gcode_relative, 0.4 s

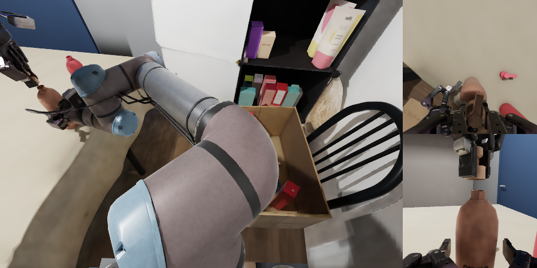R 502 492 95, 37 91 -18, 93 -38 0, 79. L 502 498 208, 0 0 -100, 90 44 0, 26. Camera 72 -12 559, 57 3 -82, 2 -100 -2

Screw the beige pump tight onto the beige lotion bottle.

T1 G91 G1 X1.4 Y3.5 Z-0.1 A0.0 B0.0 C0.0 S75.6
T2 G91 G1 X0.0 Y0.0 Z0.0 A0.0 B0.0 C0.0 S0.3
